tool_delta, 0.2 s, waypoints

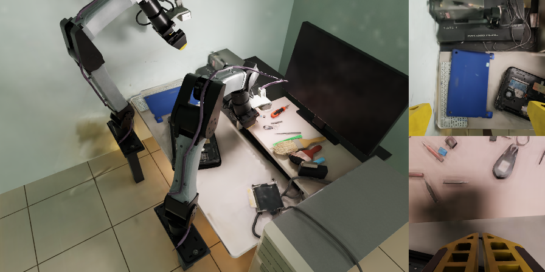R 149 687 695, 27 96 10, 45 -3 -89, 3. L -109 484 924, 41 88 25, 54 -1 -84, 94. Camera 787, -1 73 68, 100 1 0

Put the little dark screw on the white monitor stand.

R531492497502503501498 L500500500500500500501
